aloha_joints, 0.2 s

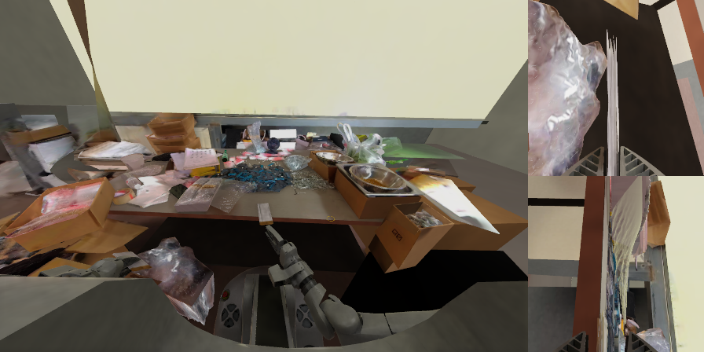R joints -66 -47 -92 -105 -37 -41 -44, 216 2 11, 87 49 0, 0 0 100, 26. L joints 147 19 -43 -134 -117 17 35, 67 494 19, 72 14 -68, 69 -26 67, 8. Base. Camera -236 23 564, 86 0 -51, 0 -100 0
[2.567, 0.329, -0.753, -2.345, -2.044, 0.289, 0.608, 0.07, -1.146, -0.827, -1.599, -1.828, -0.645, -0.721, -0.769, 0.22, 0.000, 0.000, 0.000]

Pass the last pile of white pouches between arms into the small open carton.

[2.570, 0.345, -0.759, -2.360, -2.028, 0.259, 0.698, 0.02, -1.165, -0.831, -1.582, -1.827, -0.624, -0.736, -0.789, 0.23, 0.000, 0.000, 0.000]
